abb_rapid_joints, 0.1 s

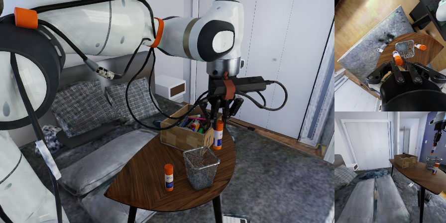R joints -16 -10 2 -112 0 105 -58, 504 -125 223, 0 -2 -100, -69 72 -2, 28. Camera -59 -337 570, 72 52 -45, 58 -82 -2
MoveAbsJ [-16.1,-9.8,1.9,-112.3,0.5,104.8,-57.6], vmax, fine, tool0;
g_MoveTo 27.9;

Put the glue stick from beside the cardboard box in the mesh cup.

MoveAbsJ [-15.5,-15.1,1.3,-117.8,1.6,104.5,-63.4], vmax, fine, tool0;
g_MoveTo 0.4;
